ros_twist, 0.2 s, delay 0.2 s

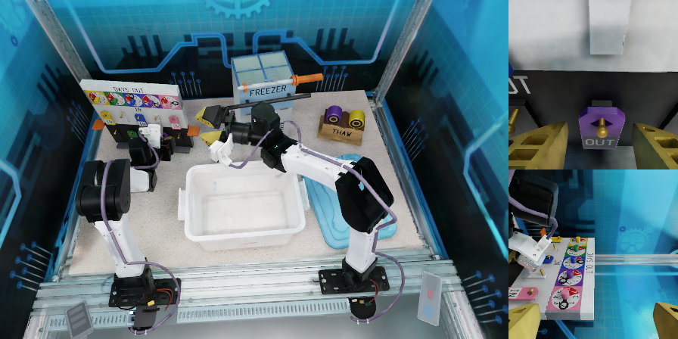R 363 113 303, 26 97 -1, 0 1 100, 73. L 504 291 80, 93 -13 -33, -14 -99 0, 43. Camera -183 2 945, 53 -3 -85, -5 -100 0

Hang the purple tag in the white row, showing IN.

right_twist: {linear: {x: 0.000, y: 0.000, z: 0.000}, angular: {x: 0.00, y: 0.00, z: 0.00}}
right_gripper: {position: 0.074}
left_twist: {linear: {x: 0.000, y: 0.000, z: 0.000}, angular: {x: 0.00, y: 0.00, z: 0.00}}
left_gripper: {position: 0.044}
